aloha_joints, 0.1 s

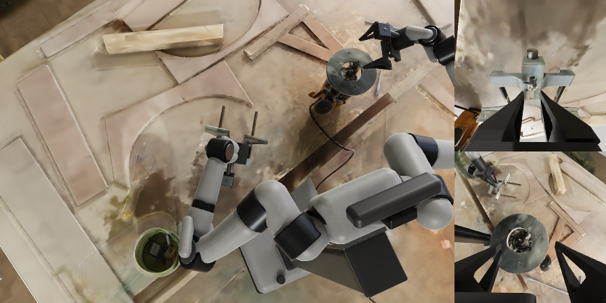R joints 30 75 55 -128 39 30 -80, 392 -302 318, 24 66 -72, 94 -35 -1, 89. L joints 6 59 -17 -140 -112 -78 -28, 305 167 101, 17 -12 -98, 56 83 0, 27. Camera 69 322 1410, 18 -10 -98, -40 -92 2
[0.106, 1.032, -0.290, -2.435, -1.953, -1.355, -0.483, 0.30, 0.521, 1.304, 0.956, -2.239, 0.672, 0.518, -1.391, 0.99]

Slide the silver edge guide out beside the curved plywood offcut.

[0.102, 1.047, -0.400, -2.301, -2.129, -1.217, -0.367, 0.00, 0.524, 1.302, 0.960, -2.237, 0.667, 0.516, -1.390, 1.00]
